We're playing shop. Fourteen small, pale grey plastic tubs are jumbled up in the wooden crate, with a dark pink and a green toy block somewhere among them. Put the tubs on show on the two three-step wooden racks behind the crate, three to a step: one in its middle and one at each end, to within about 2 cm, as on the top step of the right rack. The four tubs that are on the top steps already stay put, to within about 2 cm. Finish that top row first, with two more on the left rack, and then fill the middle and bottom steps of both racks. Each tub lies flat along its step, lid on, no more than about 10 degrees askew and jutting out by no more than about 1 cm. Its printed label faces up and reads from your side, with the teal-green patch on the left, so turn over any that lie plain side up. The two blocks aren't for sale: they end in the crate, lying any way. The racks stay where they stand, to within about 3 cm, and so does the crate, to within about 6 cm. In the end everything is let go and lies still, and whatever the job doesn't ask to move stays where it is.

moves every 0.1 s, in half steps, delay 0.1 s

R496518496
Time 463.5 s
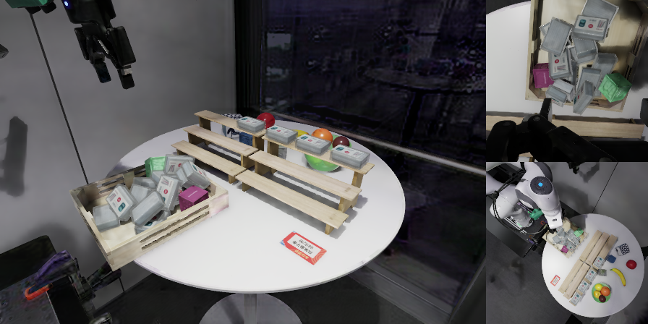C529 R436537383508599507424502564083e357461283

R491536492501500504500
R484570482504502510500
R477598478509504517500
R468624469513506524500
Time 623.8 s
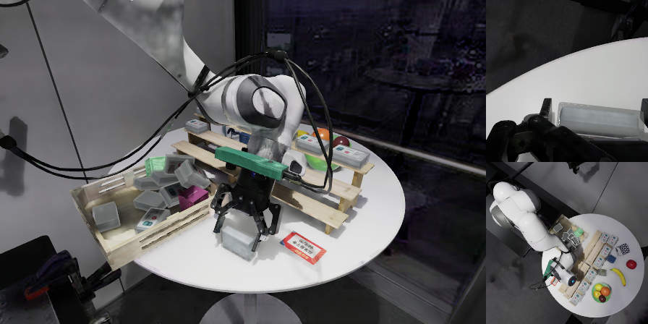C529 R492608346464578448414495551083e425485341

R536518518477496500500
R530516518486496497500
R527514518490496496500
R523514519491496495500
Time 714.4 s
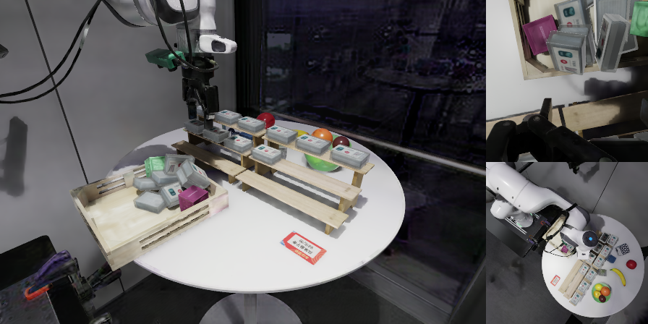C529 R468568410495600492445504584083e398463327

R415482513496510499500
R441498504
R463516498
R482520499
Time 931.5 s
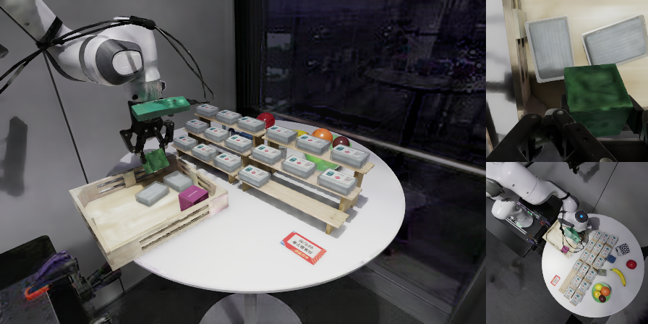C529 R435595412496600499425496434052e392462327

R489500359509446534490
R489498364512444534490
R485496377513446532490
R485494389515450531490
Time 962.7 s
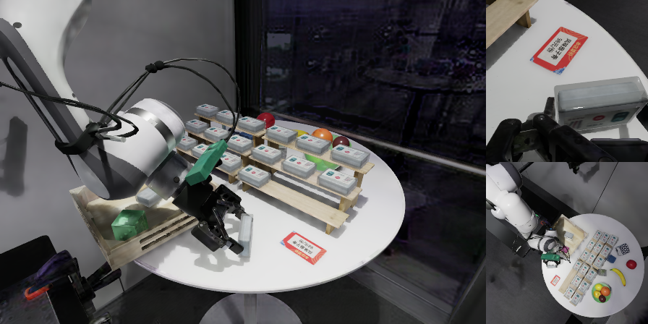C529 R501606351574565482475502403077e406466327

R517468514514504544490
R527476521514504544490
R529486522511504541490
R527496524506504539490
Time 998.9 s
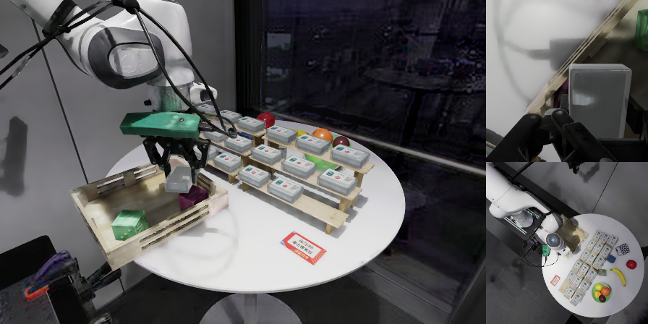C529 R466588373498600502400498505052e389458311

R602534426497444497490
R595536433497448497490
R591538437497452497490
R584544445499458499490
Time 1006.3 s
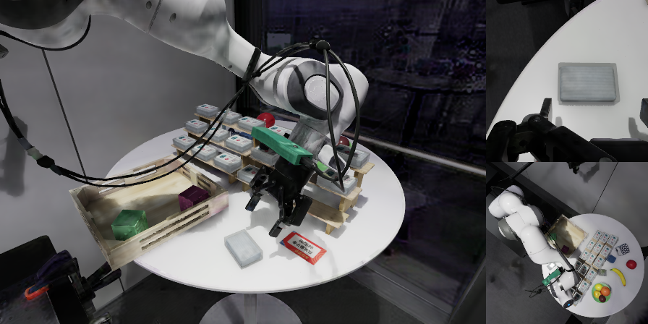C529 R504601353447579470450500587083e437497340

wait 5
R490514493
R480528489
R476536485
R473540485
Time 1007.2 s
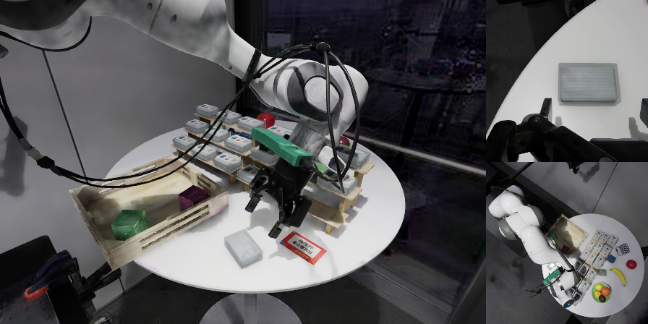C529 R503603353446579470451500587083e437498340

R477536489
R479528493
R483520497
R486514500
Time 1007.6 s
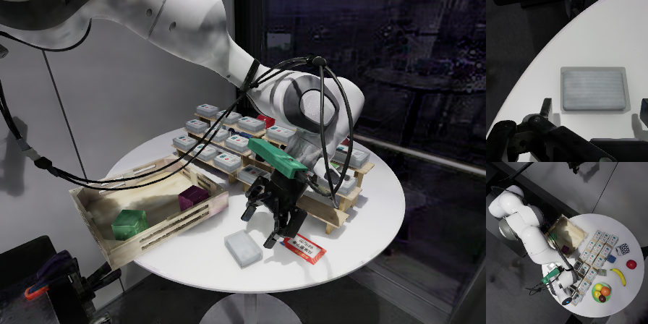C529 R501607351446578470451500587083e437498340

R489512500
R489510500
R489510500
R489508500
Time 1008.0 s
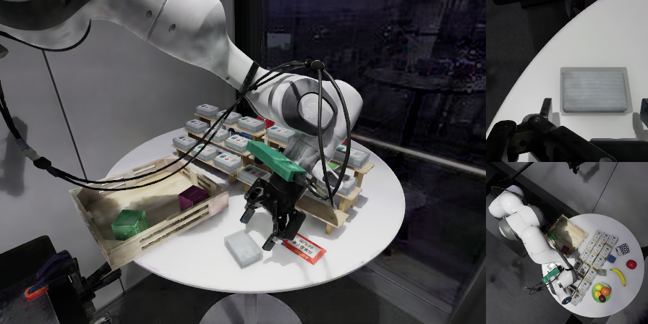C529 R501608351446578469451500587083e437498341

R489508500
R487508502
R486510500
R484506499
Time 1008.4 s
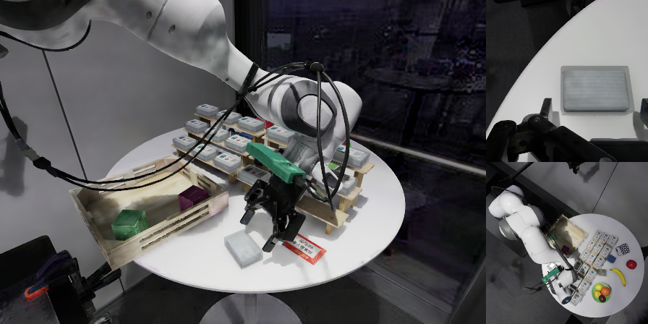C529 R501609350447579469451500587083e436498341

R484504499
R484500499
R487500499
R487500499
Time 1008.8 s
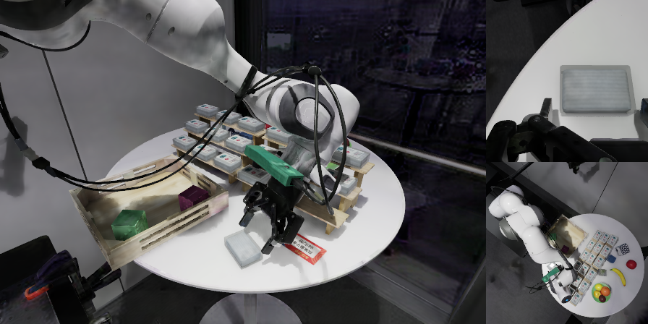C529 R500610350447579469451501587083e436498341

R484500499
R484500499
R484500499
R484500499
R483504497
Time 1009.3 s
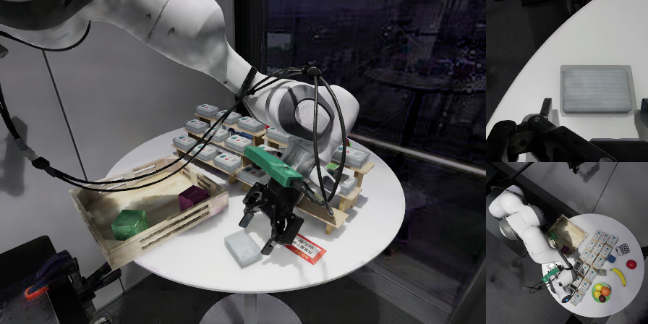C529 R500610350447579469451501587083e436497341

R480506495
R476512493
R473520491
R472526489
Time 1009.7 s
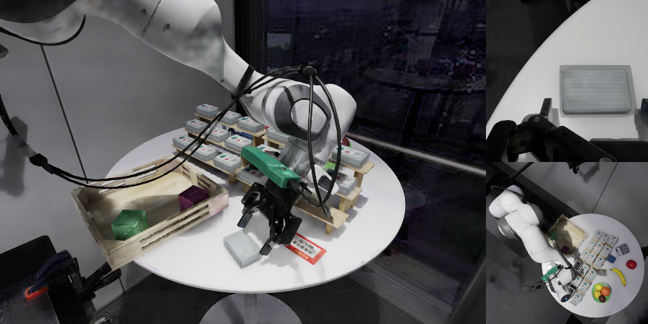C529 R499611350448580470451500587083e435496341

R471528486
R480518492
R487508496
R493500499
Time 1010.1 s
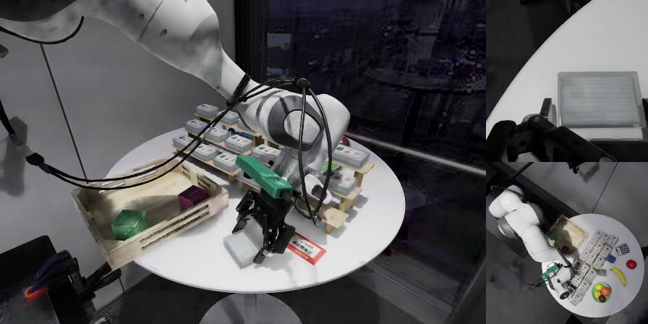C529 R496615348447579470451501587083e435495341

R496496501
R496496501
R496496501
R494498500
hold
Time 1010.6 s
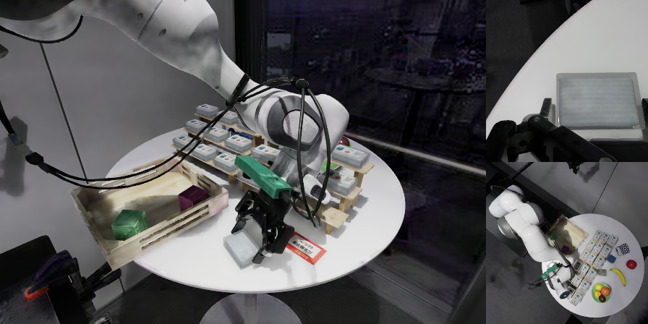C529 R496614349447580470451500587083e434495341

hold
hold
hold
hold
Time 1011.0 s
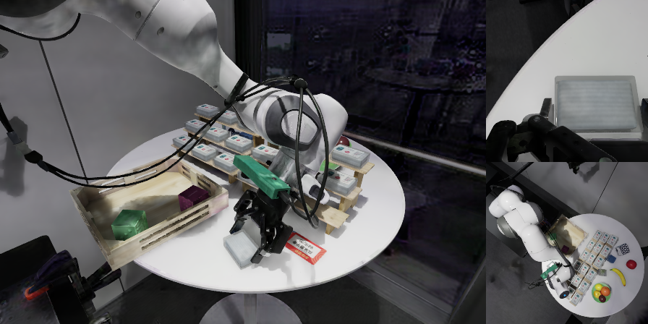C529 R495614349447580470450500587083e434494340

hold
R504500499499500501460
R504500499499500501460
R504500499499500501460
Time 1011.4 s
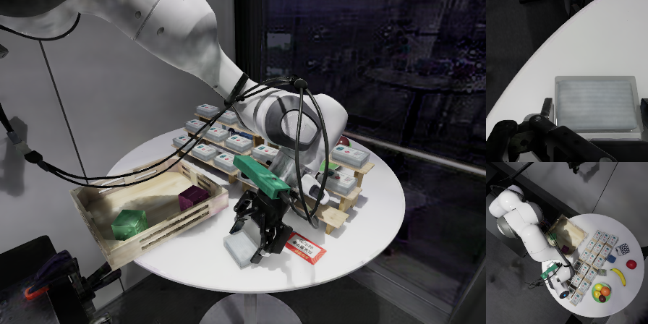C529 R495614349447580470450499587079e434494340

R504500499499500501460
R504500499499500501460
R504500499499500501460
hold
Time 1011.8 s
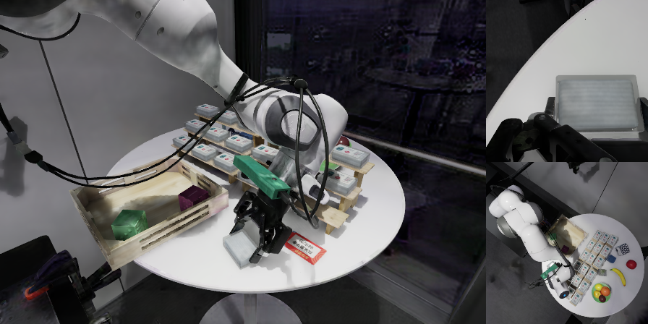C529 R495614349447580470450499587076e434494340

hold
hold
hold
R501492499501498499490
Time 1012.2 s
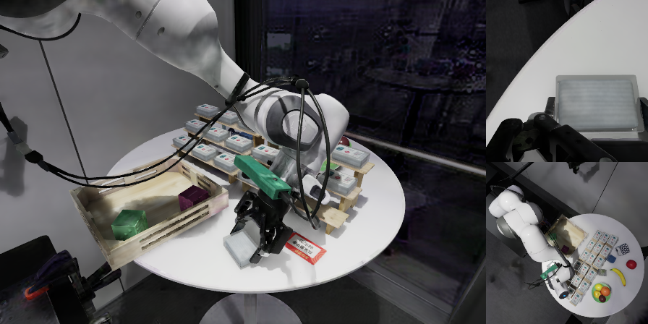C529 R495614348447580471451499587076e434494340

R500484500504498496490
R501482501518494487490
R501480501532490475490
R497478500552486461490
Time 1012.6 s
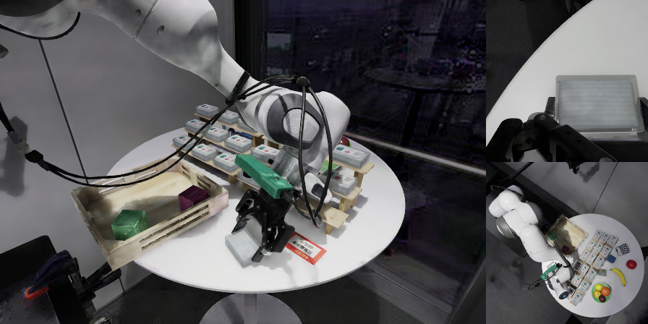C529 R498614349451583473448497585076e432491338

R482474499568484452490
R473474502578482445490
R469476503582482438490
R469480503575482436490
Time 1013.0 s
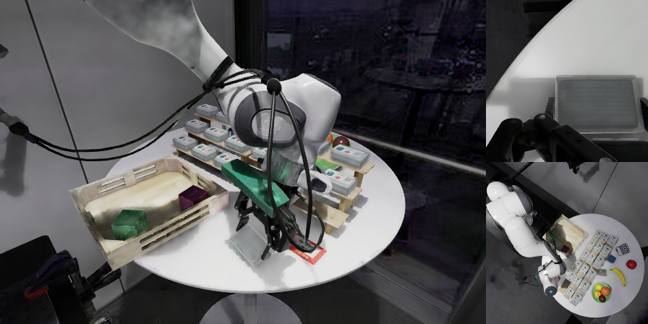C529 R501611350470595495438485577076e425479330

R470484502565484438490
R469488498551486444490
R472490495539488451490
R474490492530492460490
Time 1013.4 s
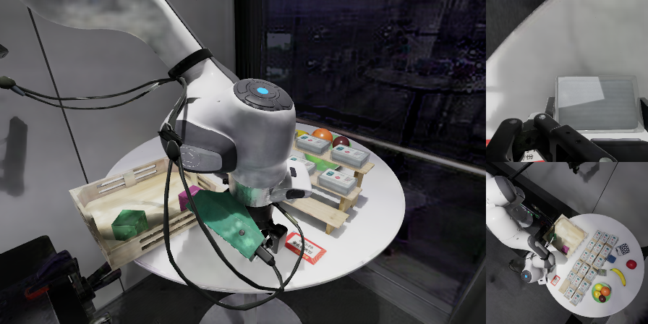C529 R500609352501595531424480562076e416468318

R479490490526494464490
R481488488522496468490
R481488482518498470490
R483486478515498473490
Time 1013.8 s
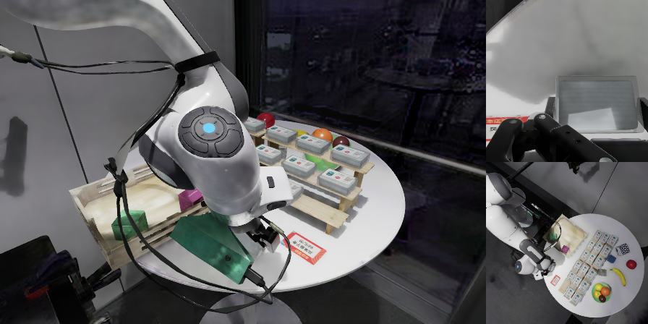C529 R500609354514588546418484555076e415467315

R481486476514500474490
R478486476512500476490
R476486479514500477490
R473488482514500480490
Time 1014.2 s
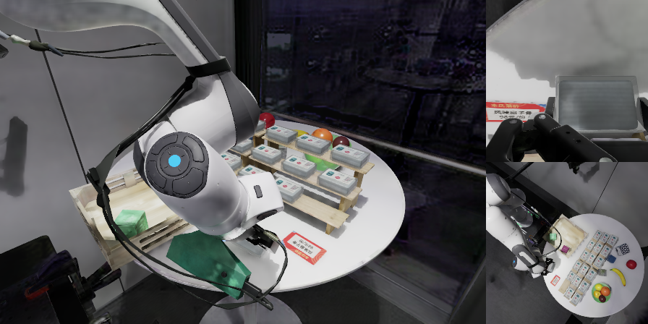C529 R501608353523582553415491552076e416467314

R471488481514500480490
R471490481512502481490
R473492479511502483490
R473498479510502487490
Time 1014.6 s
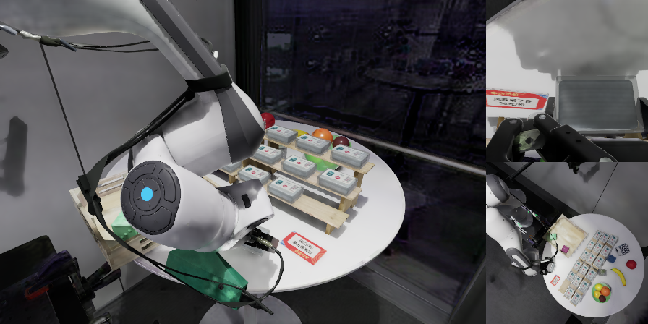C529 R501608354531574560413497549076e416467313

R473504479507504490490
R474510478503506494490
R474518478501506499490
R474518478499506501490
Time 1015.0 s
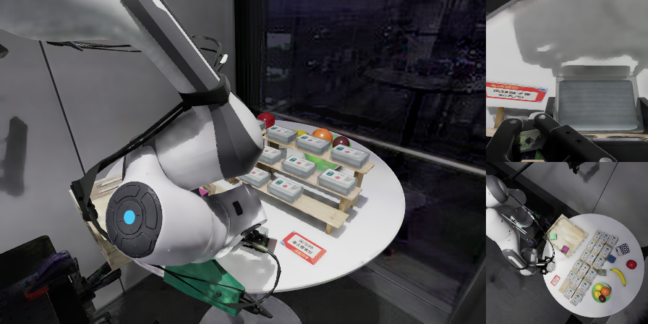C529 R501608354534570563412500548076e416467312

R476516476499506501490
R478516476497506503490
R478516476497506503490
R478516476497506503490
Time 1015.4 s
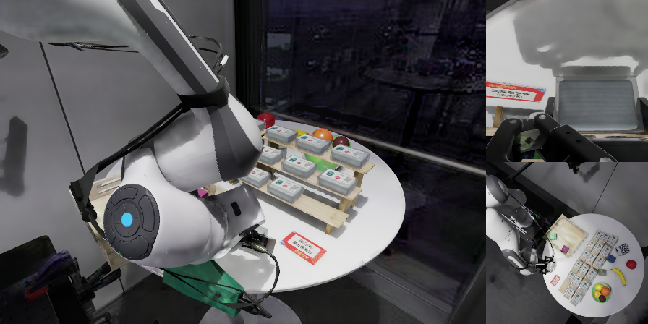C529 R501608354534570563412500547076e416467312

R478516476497506503490
R480514478497506503490
R486510486
R491502495
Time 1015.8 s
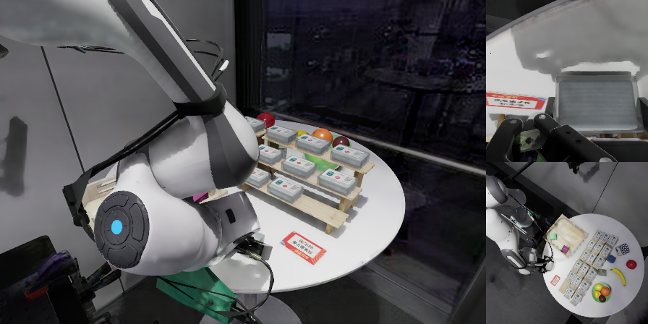C529 R499610351534571562413499549076e417467311

R497498503
R497496503
R497496503
R497496503
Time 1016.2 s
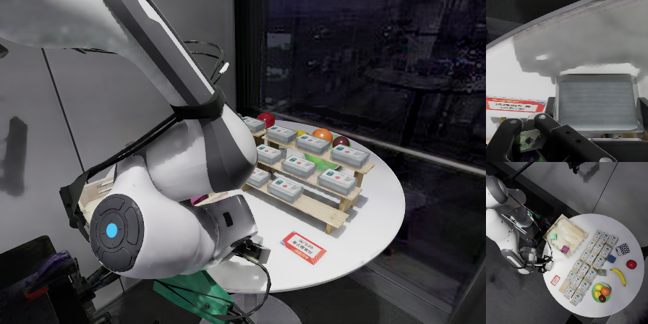C529 R498610351535571562413499550076e417467311

R497496503
R497496503
R499496501
hold
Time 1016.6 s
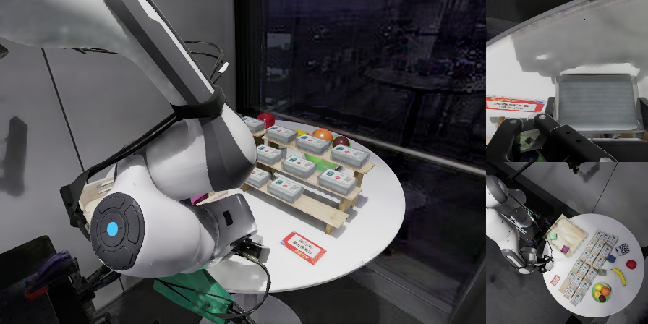C529 R498610351534571562413499550076e416467312

hold
hold
hold
hold
R500498497501502501514
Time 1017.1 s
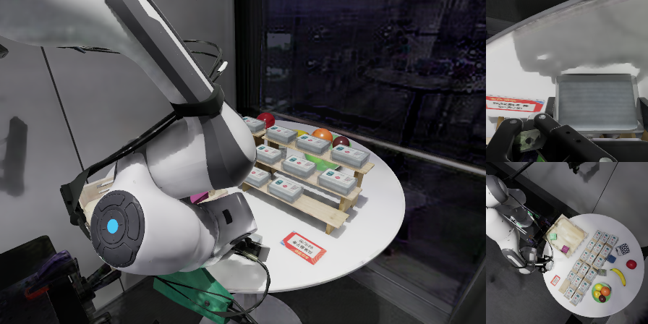C529 R498610351534571561413499550076e416467312

R501498499503502500507
R501498499503502500507
hold
hold
